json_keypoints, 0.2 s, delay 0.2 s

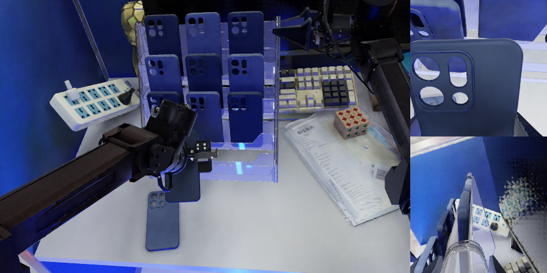R 578 -32 302, 6 100 5, 95 -5 -30, 41. L 362 173 144, 59 1 -81, 5 -100 2, 71. Camera -121 2 766, 65 15 -74, 9 -99 -12
{"right": {"points": [570.6, -151.4, 296.0, 549.5, -30.3, 310.6, 607.3, -33.2, 292.4]}, "left": {"points": [291.4, 171.3, 241.2, 363.9, 127.6, 144.8, 359.4, 218.6, 143.2]}}

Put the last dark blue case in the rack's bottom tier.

{"right": {"points": [570.3, -151.3, 296.0, 556.7, -30.6, 308.4, 600.1, -32.9, 294.6]}, "left": {"points": [288.3, 152.0, 237.8, 387.3, 113.7, 169.6, 385.3, 192.0, 167.6]}}
